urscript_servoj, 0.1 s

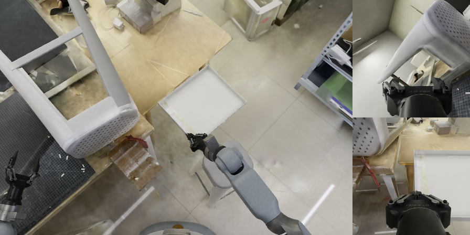R joints -53 59 -8 100 27 -41 -9, 515 -32 21, 56 52 -64, 67 -74 -1, 2. L joints 105 -67 -83 -90 6 -46 27, 360 579 188, 99 -13 2, -5 -54 -84, 86. Camera 75 -4 1303, 38 2 -93, 3 -100 -1
servoj([-0.9273, 1.0223, -0.1415, 1.7531, 0.4683, -0.7229, -0.1514]) # right
rq_move(250) # right
servoj([1.8404, -1.1672, -1.4463, -1.5711, 0.1097, -0.8108, 0.4769]) # left
rq_move(39) # left

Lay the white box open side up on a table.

servoj([-0.8420, 1.0308, -0.1970, 1.6993, 0.4960, -0.7241, -0.1591]) # right
rq_move(255) # right
servoj([2.1517, -0.8649, -1.1762, -1.5246, 0.2050, -0.8131, -0.2032]) # left
rq_move(41) # left
